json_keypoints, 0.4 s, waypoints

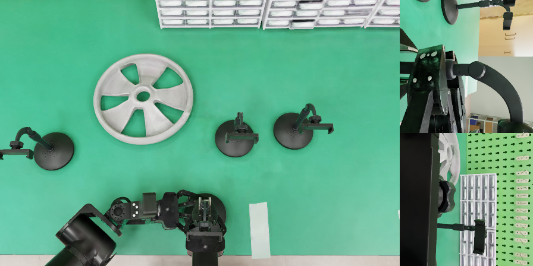R 433 15 127, 98 4 -17, 4 -100 0, 16. L 430 8 74, 12 -98 -18, -99 -12 0, 31. Camera 296 13 947, 36 3 -93, 4 -100 -1
{"right": {"points": [315.0, 10.6, 147.5, 432.5, 33.2, 127.2, 433.9, -2.9, 127.2]}, "left": {"points": [415.8, 125.6, 95.4, 405.2, 5.3, 74.1, 455.8, 11.6, 74.2]}}

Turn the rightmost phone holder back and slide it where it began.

{"right": {"points": [314.9, 10.7, 147.5, 432.7, 25.3, 127.2, 433.5, 5.3, 127.2]}, "left": {"points": [414.8, 130.4, 95.8, 394.8, 8.9, 74.5, 464.1, 17.5, 74.5]}}
